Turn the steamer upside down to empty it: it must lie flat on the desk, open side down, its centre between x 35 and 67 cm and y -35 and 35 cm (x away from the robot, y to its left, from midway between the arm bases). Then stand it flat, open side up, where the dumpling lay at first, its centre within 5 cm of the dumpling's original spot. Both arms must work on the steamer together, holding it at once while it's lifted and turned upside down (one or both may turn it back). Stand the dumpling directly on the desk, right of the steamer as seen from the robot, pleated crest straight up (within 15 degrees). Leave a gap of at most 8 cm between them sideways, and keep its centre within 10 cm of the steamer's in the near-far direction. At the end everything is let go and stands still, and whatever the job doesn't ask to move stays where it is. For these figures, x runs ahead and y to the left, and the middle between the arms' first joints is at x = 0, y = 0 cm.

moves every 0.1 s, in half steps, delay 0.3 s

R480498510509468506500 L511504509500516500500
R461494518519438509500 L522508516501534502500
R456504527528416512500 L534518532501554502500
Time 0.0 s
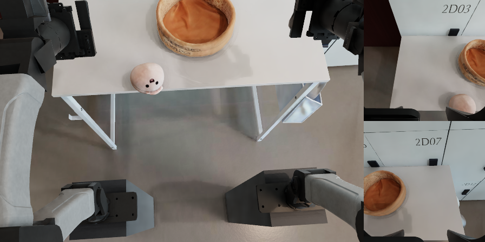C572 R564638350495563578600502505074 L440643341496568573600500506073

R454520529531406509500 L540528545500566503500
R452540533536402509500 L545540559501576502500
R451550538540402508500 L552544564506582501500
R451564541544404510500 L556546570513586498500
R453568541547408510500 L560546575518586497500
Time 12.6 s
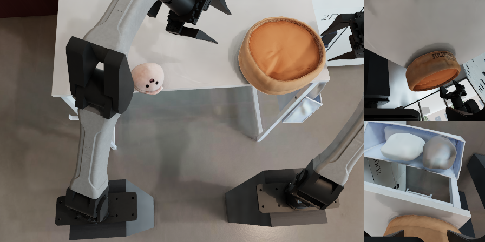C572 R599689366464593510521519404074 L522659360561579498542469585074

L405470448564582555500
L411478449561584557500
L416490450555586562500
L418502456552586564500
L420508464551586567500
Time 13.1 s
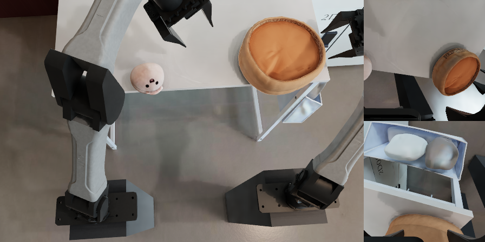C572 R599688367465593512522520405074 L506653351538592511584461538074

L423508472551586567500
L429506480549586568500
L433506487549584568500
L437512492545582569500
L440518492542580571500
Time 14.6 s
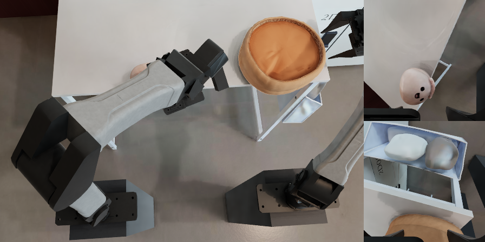C572 R599688367465593512522520405074 L481677330481586547533550420074

L487494499506500505500
L486496495505500506500
L488494494504500505500
L492492496
L497490500
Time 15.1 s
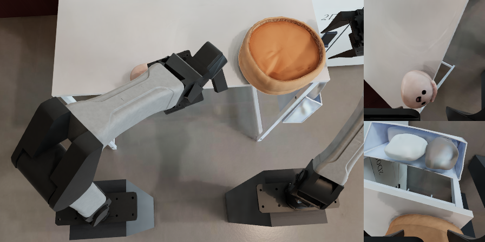C572 R599688367465593512522520405074 L481678332481585550531553421074

L500494500
hold
hold
hold
L495520506
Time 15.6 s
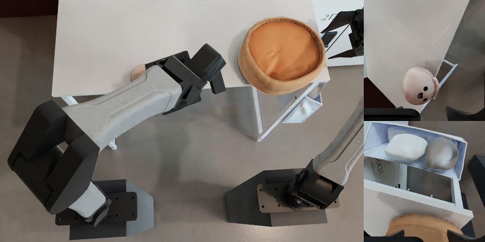C572 R599688367465593512522520405074 L479677332479583551530555422074

L491538514
L489548523
L491550529
L496544528
L498538521
L498528521
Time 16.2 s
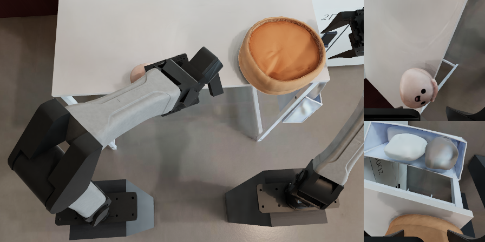C572 R599688367465593511522520404074 L478680332479583552529556422074

L495522524
L491522529497498500500
L489520533500500500500
L493522538504500502500
L492520543508500501500
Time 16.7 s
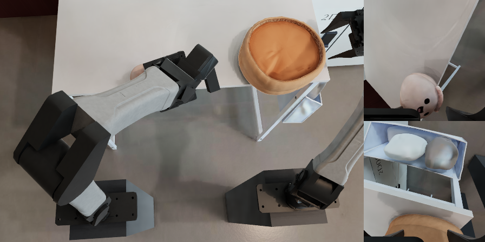C572 R599688367465593511522520404074 L477684337479582553529557423074

L489522543511500505500
L485522541513500508500
L485522533513500508500
L487520529510498507500
L491516521506498505486
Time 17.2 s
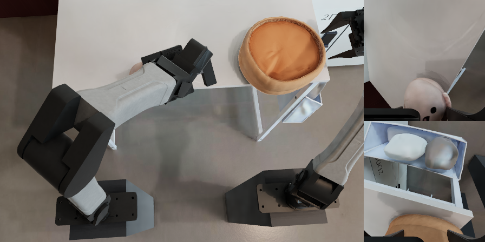C572 R599688367465593511522520404074 L475686343479579557529561426074

L493514518502498503486
L493516510500498503493
L494520505
L492520503
L492522503
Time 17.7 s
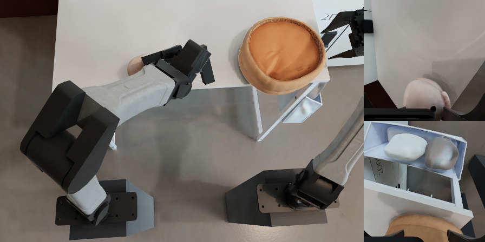C572 R599688367465593511522520404074 L474686346477574563526567430060

L493520500
L496518498
L498516494494500499500
L500514493494500499500
L500512493494500499500
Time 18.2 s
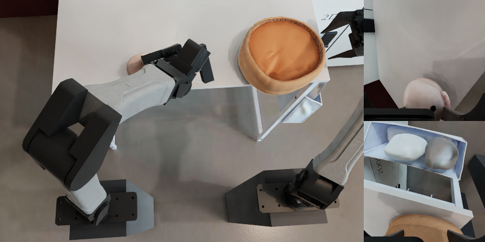C572 R599688367465593511522520404074 L474687348475573564526568432060

L500512493494500499500
L500512493494500499500
L500510493494500499500
L500500490494500499507
L502490486494502499507
L506478478494502499511
L510466470496502498507
L514460465488498494500
L520452466486494488500
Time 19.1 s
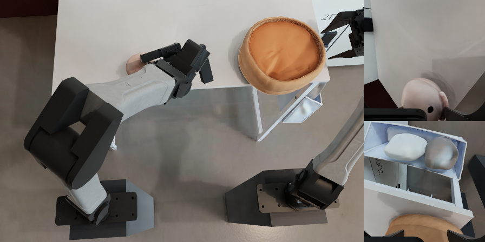C572 R599688367465593511522520404074 L473687347475574563526568431069

L525450470484492485500
L524450468483490483500
L520458473488492487500
L515466479493496490500
L511472487500498493500
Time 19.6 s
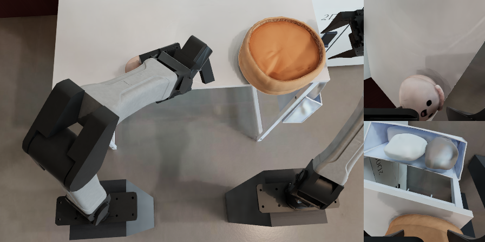C572 R599688367465593511522520404074 L474685343474580554529559425075

L510472493504498495500
L513468501508500494500
L512468503508500494500
L514468505508500494500
L512470506508500494500
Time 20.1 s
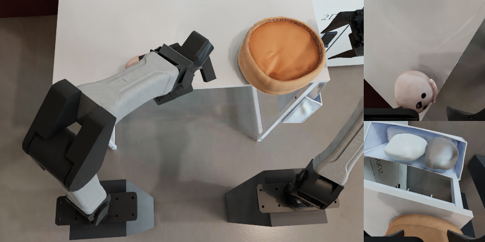C572 R599689367465593511522520404074 L474684339474585547532553422075

L508482507506500495500
L501494502
hold
L497504500
L497504500
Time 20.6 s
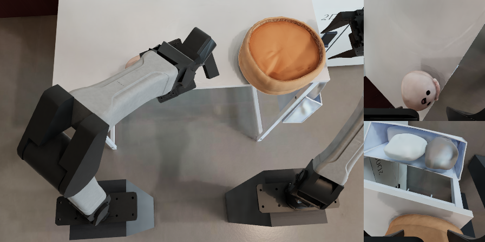C572 R599689367465593511522520404074 L476680340477584550534555424075

L497504500
L497504500
L497504500
L497504500
L497504500
L497504500
L497504500
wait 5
L499514498501494502500
L496530495500488503500
L494536502500488503500
L491540509500492503500
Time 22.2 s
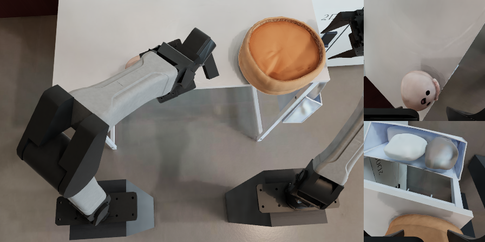C572 R599689367465593511522520404074 L476680340477584550534555424075

L491536509500494503500
L494530509
L494522509
L496518505
L496516501
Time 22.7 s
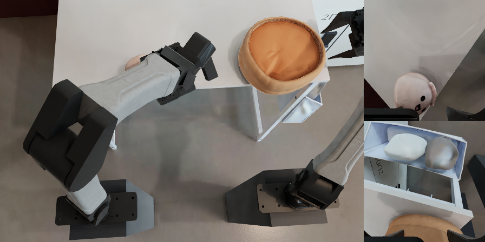C572 R599689367465593511522520404074 L475685340476584549536555425075

L496516501
L494516499
L494516499
L496514498
L498512497
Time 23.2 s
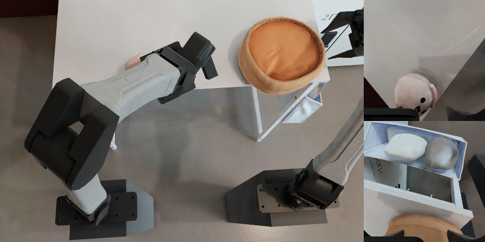C572 R599689367465593511522520404074 L475685341475583550537556426075

L499510496
L499508496
L501508494
L501506494
L501506494
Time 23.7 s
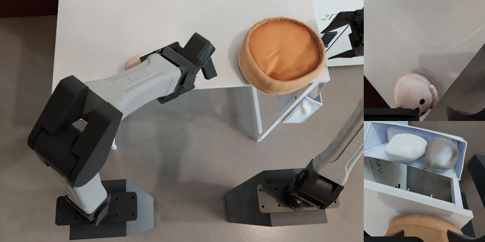C572 R599689367465593511522520404074 L475686342473582550537557427075

L501506494
L498504501
L494504509
L489502518
L488502528500502500500
L487504537503504500500
L491504541506506501500
L493506545507508502500
L494506546510508503500
L497508544511508505500
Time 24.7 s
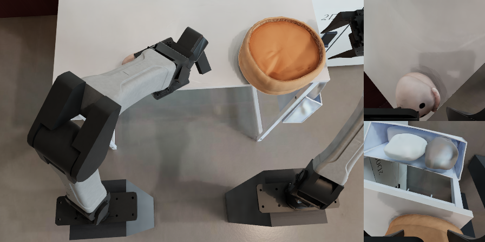C572 R599689367465593511522520404074 L471687344471582550539558428075

L498508541514508505500
L500506534511508505500
L502504526509508506500
L503500518508506504485
L503496515507506502485
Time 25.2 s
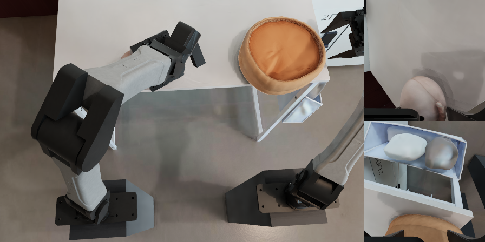C572 R599689367465593511522520404074 L467689352469577555537563432075

L504496509504506502490
L506498508503506500492
L505498506503504500492
L505498506503504500492
L505498506
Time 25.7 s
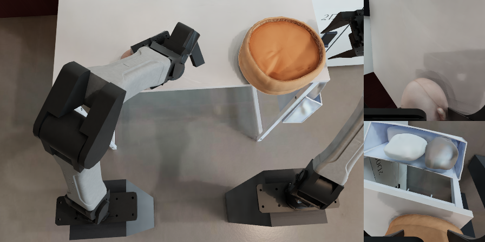C572 R599689367465593511522520404074 L467689354468576557535566433068

L505498504
L505498504
L504498502
L504498502
hold
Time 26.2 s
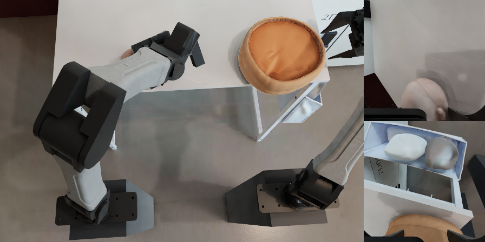C572 R599689367465593511522520404074 L467689355468575558534566433068

hold
L503488490496494491490
L503476480491486481490
L514466478490472463490
L525456477488460447490
L537444480489444431490
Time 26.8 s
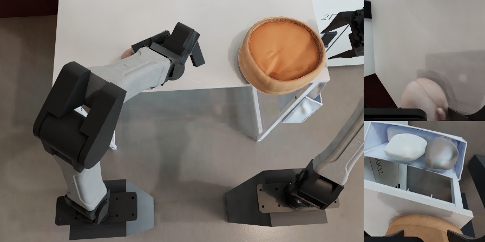C572 R599689367465593511522520404074 L467689355469575558535566433067

L547434483491432423490
L551430492490424421490
L554434496487420425490
L555444497479418431490
L558458495472416434490
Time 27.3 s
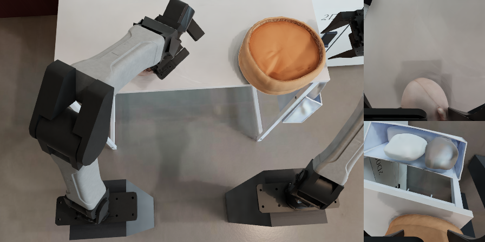C572 R599689367465593511522520404074 L472686354482586547566546440067

L561464495467416438490
L562462497465416439490
L566460502464416444490
L569458507463416445490
L574462513459416451490
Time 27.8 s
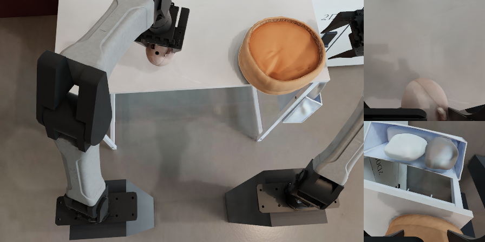C572 R599689367465593511522520404074 L485677358507594533599499484067

L575466515457418455490
L581476520459426461490
L583482522462432468490
L588496530476454480490
L594508538491474491490
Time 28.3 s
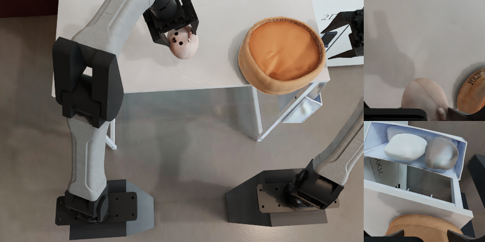C572 R599689367465593511522520404074 L498675362524595521591470529067

L581522523499490498490
L559532506
L523518498
L503500508504494502490
L495490514507494502490
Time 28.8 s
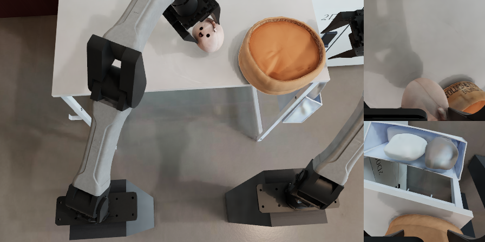C572 R599689367465593511522520404074 L515680370534593515576464554067

L494486512507496502490
L494482512507496502490
L494482512507496502490
L493484510507496502490
L493484510507496502490
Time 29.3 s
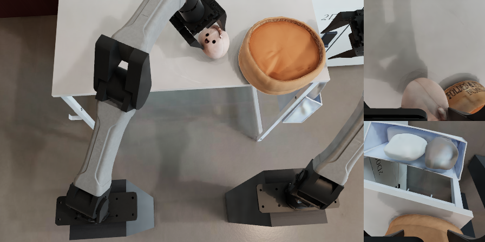C572 R599689367465593511522520404074 L519684368534593512577466554067

L493484510506496501490
L493484508
L496482505
L500482503
L503482500
L503484500
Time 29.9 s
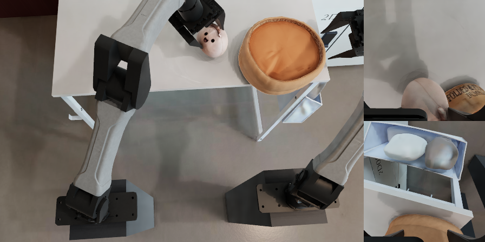C572 R599689367465593511522520404074 L518685369532594513576466556067

L503486500
L502494499
hold
hold
hold
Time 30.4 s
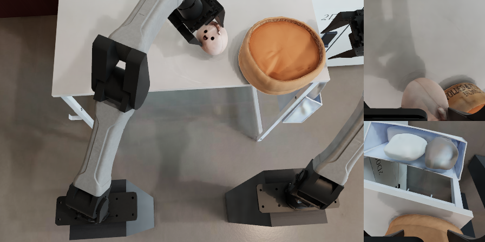C572 R599689367465593511522520404074 L518682370532593515575465555067

hold
L502512499498502501490
L504524499497502502490
L503530500495502504490
L503536500494500505490
L500542500494500505490
L498556494490500507490
L496560491488500507514
L497560492488500507508
L496560491488500507506
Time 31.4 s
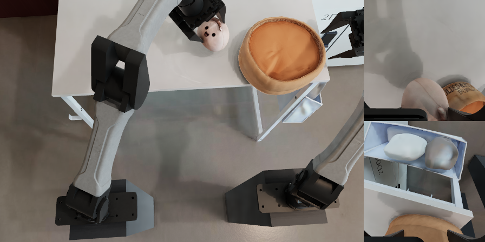C572 R599689367465593511522520404074 L519680371534592518575462554067

L496560491488500507500
L496560491488500507500
L496560491488500507500
L496554491488500507500
L497540492492500506500
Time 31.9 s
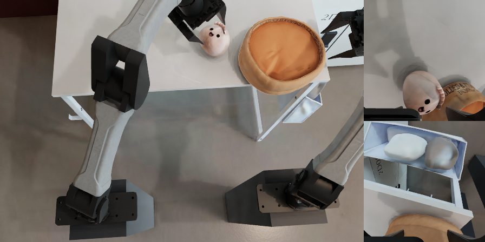C572 R599689367465593511522520404074 L519680371533593518575462554074

L491516491
L482508486
L482502486
L482486486
L483476487
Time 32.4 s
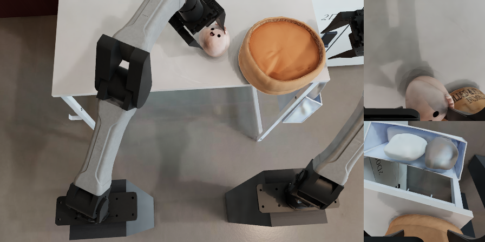C572 R599689367465593511522520404074 L519688371533593514575465556074

L483470487
L479458485
L475446483
L471430484
L468416486
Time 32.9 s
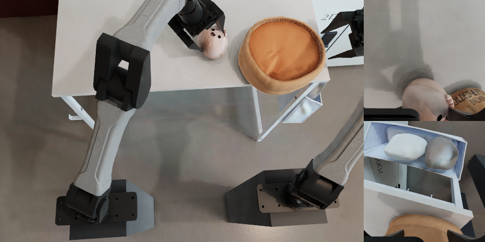C572 R599689367465593511522520404074 L519689370533593513575465556074

L470410492
L475408496509502499500
L484418499509502496500
L489428498509504496500
L493434500512504496500
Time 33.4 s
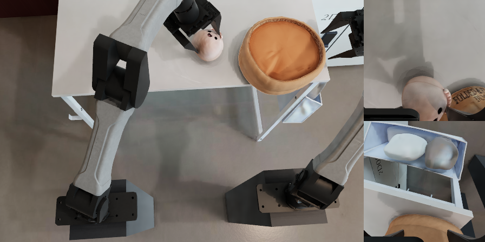C572 R599689367465593511522520404074 L515685367529595509576471558074

L495436504512504496500
L495440504511502495500
L496440505512502496500
L496446505511502495500
L499458506509502496500
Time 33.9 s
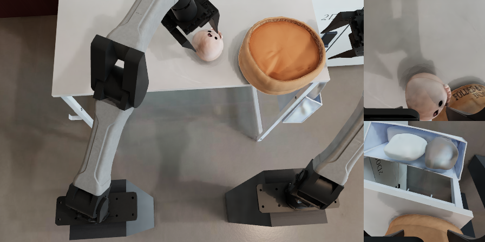C572 R599689367465593511522520404074 L514683367529595508576472559074

L500478503505502496500
hold
L502510496
L502512496
L502512496
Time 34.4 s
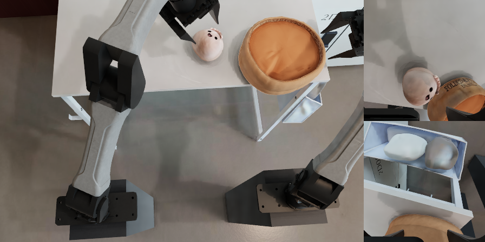C572 R599689367465593511522520404074 L513674368531594514576467556074

L503512498
L503512498
L502512499
L502512499
L502512499
L499512498
L500512500
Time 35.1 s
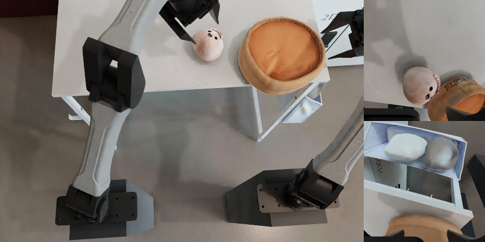C572 R599689367465593511522520404074 L513674367531594514576466555074

L500512500
L500510500
L500508500
L500504500
hold
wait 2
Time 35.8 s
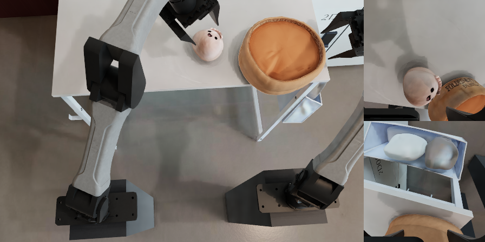C572 R599689367465593511522520404074 L513675367531594513576467556074

L498490497511524502460
L494480492521550502460
L496472498536574501460
L501462504547588500462
L508458514559598499483
L512458523567604501500
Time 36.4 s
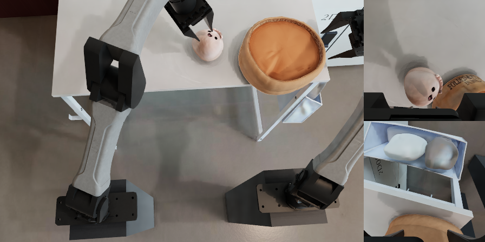C572 R599689367465593511522520404074 L512675367532594513583466545028

L522450534574606500500
L530440538580606501500
L533434535586606502500
L533428535588604502500
L532428531588600502500
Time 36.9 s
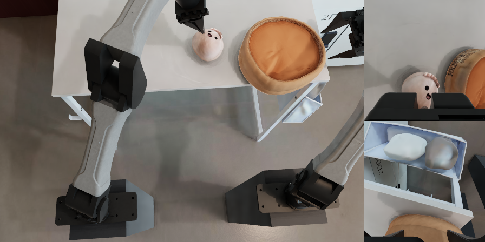C572 R599689367465593511522520404074 L512674369540590518591463483000

L535426539590594501500
L537450537579576500500
L540472535566560499500
L531502522542536497500
L523524508522518496500
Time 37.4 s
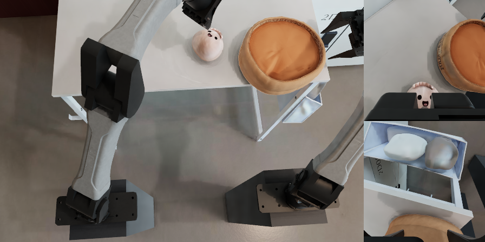C572 R599689367465593511522520404074 L516673371549583524567481428000

L516516505515508497500
L514500509514504495500
L511502505510504497500
L507508500507502500500
L501506494
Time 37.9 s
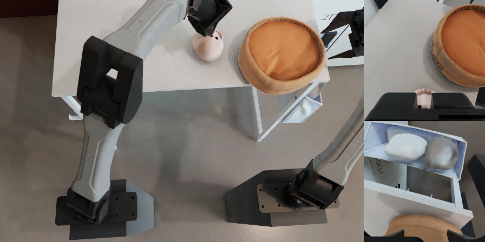C572 R599689367465593511522520404074 L519681373555579527549496413000

L499506491
L494504485
L487500479499502506500
L480498473498502507500
L474496467498500507500
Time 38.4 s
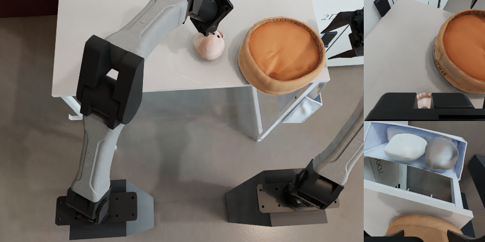C572 R599689367465593511522520404074 L521682375558576530548499412000

L467494462496500508500
L463492460495500506500
L461494459495500506500
L457492462496500505500
L453492463
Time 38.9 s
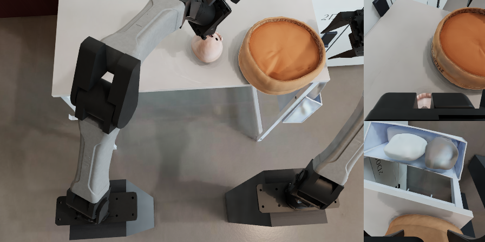C572 R599689367465593511522520404074 L519682373558575531547500412000

L452494465
L454494467
L458494469
L459496471
L462498471
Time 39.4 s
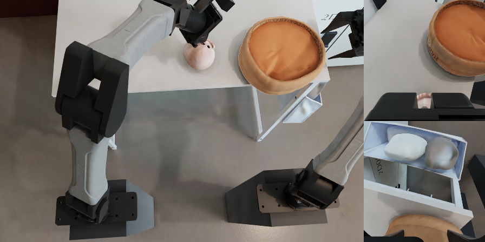C572 R599689367465593511522520404074 L513681366558576529546498411000

L465498476
L469500478
L475498483
L479498485
L481486487499498506500
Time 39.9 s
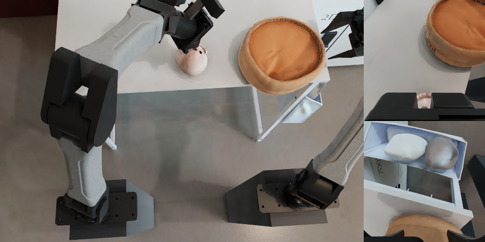C572 R599689367465593511522520404074 L508682362558576529546499411000

L479474485499498506500
L469458481499498506530
L460444475499498506530
L451436474501498504540
L450432472502498503525
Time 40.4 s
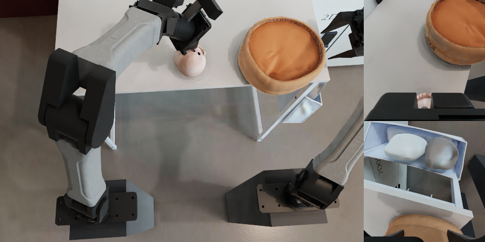C572 R599689367465593511522520404074 L507682361558576529546499411003

L465442479504500502514
L480456483
L492472486
L497476490
L498474494
